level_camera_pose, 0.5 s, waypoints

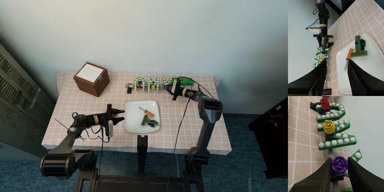R 186 921 667, -72 38 57, 19 -69 70, 26. L -105 811 397, 87 32 37, -1 77 -64, 34. Camera 1019, 2 84 54, 100 -2 0
R547730417428538557519431570026 L474703349587532537499577436034

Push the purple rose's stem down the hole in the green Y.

R547732419429540558519431570024 L474703349587532537498577437035
